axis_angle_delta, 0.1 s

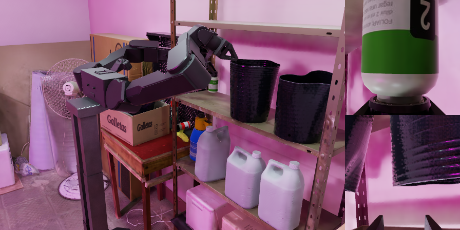R 373 -408 667, 78 -31 -55, 41 91 7, 32. L 646 -22 501, 45 -73 -51, 85 53 0, 40. Camera -502 -1208 848, 55 76 -34, 81 -59 0

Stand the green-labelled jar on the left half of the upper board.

right position: 0.0 0.0 0.0; rotation: 0.23 0.97 0.00 0.1; gripper: 3.6
left position: 1.5 -1.1 -1.7; rotation: -0.52 0.53 0.67 1.4; gripper: 0.0
